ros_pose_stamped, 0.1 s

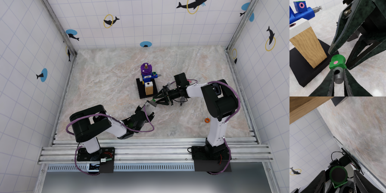R 287 -24 81, -15 94 -31, -45 -34 -83, 35. L 256 3 89, 85 -45 -28, -52 -82 -24, 12. Camera -174 2 945, 49 4 -87, 0 -100 -4
right_pose: {position: {x: 0.2875, y: -0.0242, z: 0.0809}, orientation: {x: -0.796, y: 0.144, z: 0.197, w: 0.554}}
right_gripper: {position: 0.0346}
left_pose: {position: {x: 0.2557, y: 0.0034, z: 0.0888}, orientation: {x: 0.746, y: -0.291, z: 0.595, w: 0.072}}
left_gripper: {position: 0.0116}

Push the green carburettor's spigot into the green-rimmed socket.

right_pose: {position: {x: 0.2886, y: -0.0243, z: 0.0816}, orientation: {x: -0.795, y: 0.142, z: 0.196, w: 0.556}}
right_gripper: {position: 0.0335}
left_pose: {position: {x: 0.2554, y: 0.0034, z: 0.0880}, orientation: {x: 0.746, y: -0.293, z: 0.594, w: 0.072}}
left_gripper: {position: 0.0044}
